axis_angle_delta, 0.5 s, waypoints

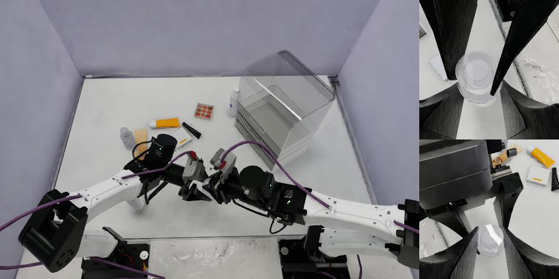R 162 16 201, 51 78 -35, 83 -56 -4, 31. L 158 11 144, -25 -93 -27, -97 25 2, 45. Camera -154 24 951, 52 -2 -85, -2 -100 1

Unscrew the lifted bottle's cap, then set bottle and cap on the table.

right position: -0.4 -0.1 -0.1; rotation: 0.03 -0.06 1.00 28.5; gripper: 0.0
left position: -0.2 0.0 -0.1; rotation: 0.25 -0.97 0.04 0.1; gripper: 0.0
